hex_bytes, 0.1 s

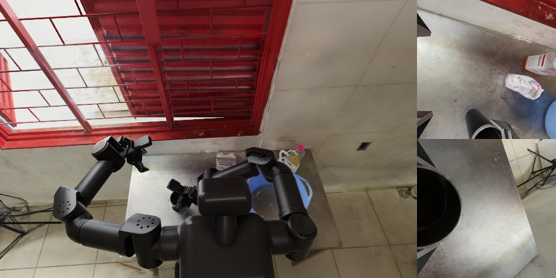R -169 1245 468, -53 82 22, 38 -1 93, 89. L -324 1120 617, 41 91 10, 23 0 -97, 96. Camera 1392, -1 83 56, 100 1 0

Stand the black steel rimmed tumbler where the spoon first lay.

7F37F881B8008008008B98008008008008008001A5
